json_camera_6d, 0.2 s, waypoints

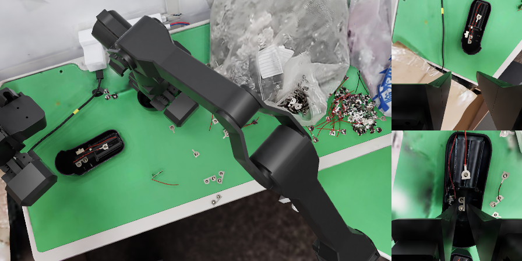R -81 -72 781, -2 22 98, 74 66 -14, 16. L -291 46 627, -1 25 97, 72 67 -17, 39. Camera 767, 0 -25 -97
{"right": {"position": [-0.081, -0.072, 0.781], "rotation": [0.673, -0.719, 0.172, 0.740, 0.659, -0.136], "gripper": 0.016}, "left": {"position": [-0.291, 0.046, 0.627], "rotation": [0.694, -0.697, 0.182, 0.720, 0.673, -0.166], "gripper": 0.039}}

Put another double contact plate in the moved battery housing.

{"right": {"position": [-0.082, -0.075, 0.768], "rotation": [0.671, -0.721, 0.173, 0.741, 0.658, -0.134], "gripper": 0.022}, "left": {"position": [-0.290, 0.046, 0.627], "rotation": [0.694, -0.696, 0.182, 0.720, 0.674, -0.166], "gripper": 0.040}}
